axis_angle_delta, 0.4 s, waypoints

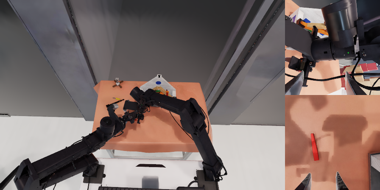R 323 73 58, 11 22 -97, 98 -17 7, 31. L 237 99 210, 74 -59 -31, -10 -55 83, 59. Camera -172 36 991, 57 2 -82, 3 -100 0

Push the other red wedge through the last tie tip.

right position: -1.1 1.9 -1.4; rotation: 0.22 0.42 0.88 8.9; gripper: 3.2
left position: 0.0 0.0 0.0; gripper: 5.9
